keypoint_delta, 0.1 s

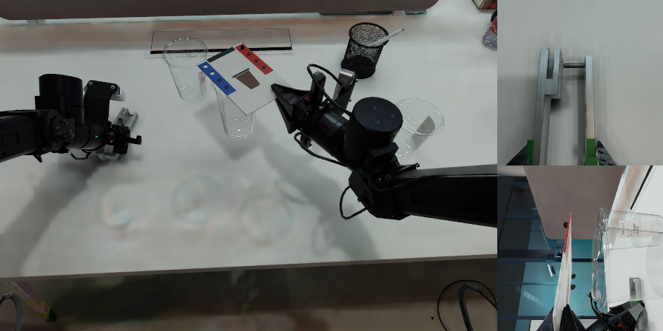R 49 424 418, -66 1 75, 1 100 0, 1. L -279 590 449, 13 80 58, 98 0 -22, 43. Camera 604, 0 84 54, 100 0 0

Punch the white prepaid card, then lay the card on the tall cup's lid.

R491510511500506501500497501 L500500500496500501504500499
